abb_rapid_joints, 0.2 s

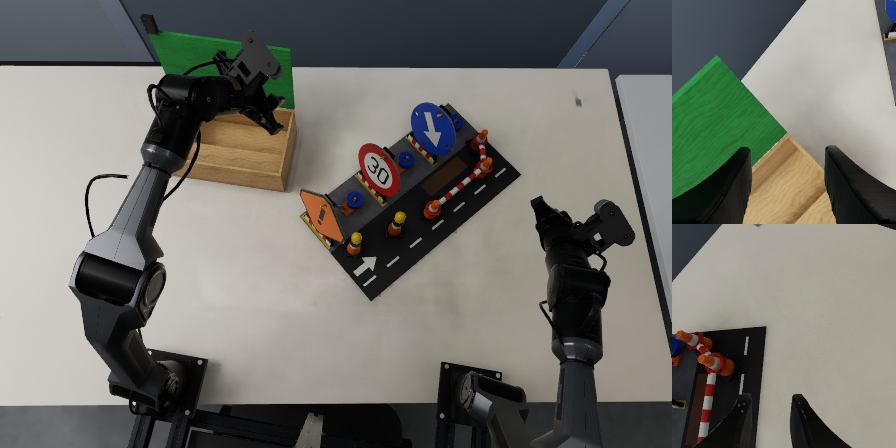R joints -12 65 -44 -13 33 49, 309 -415 205, 69 -26 -68, -65 -63 -42, 21. L joints -9 116 -114 -17 56 43, 511 111 269, 55 -39 -74, -74 -64 -21, 43. Camera 43 -14 970, 30 0 -95, 4 -100 1
T_ROB_R: MoveAbsJ [-11.6,65.3,-43.9,-12.5,32.8,48.8], vmax, fine, tool0;
T_ROB_R: g_MoveTo 20.6;
T_ROB_L: MoveAbsJ [-9.0,115.8,-113.6,-17.0,55.6,42.9], vmax, fine, tool0;
T_ROB_L: g_MoveTo 43.5;

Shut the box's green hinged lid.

T_ROB_R: g_MoveTo 20.2;
T_ROB_L: MoveAbsJ [-5.8,114.7,-114.1,-18.5,53.2,40.7], vmax, fine, tool0;
T_ROB_L: g_MoveTo 44.3;
